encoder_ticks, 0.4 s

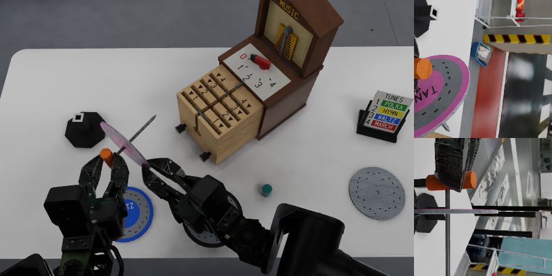R joints -21 -37 58 -126 -36 25 -18, 406 114 185, 63 73 -25, 76 -64 3, 4. L joints 20 38 -16 -150 47 32 57, 412 187 208, 93 6 -37, 9 -99 6, 20. Camera 139 -4 858, 44 1 -90, 0 -100 -1
1806,1626,2706,616,1638,2328,1843,4,2271,2475,1868,340,2584,2407,2693,20

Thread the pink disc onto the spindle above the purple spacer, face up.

1784,1591,2664,653,1603,2299,1903,0,2271,2475,1868,340,2584,2407,2693,0
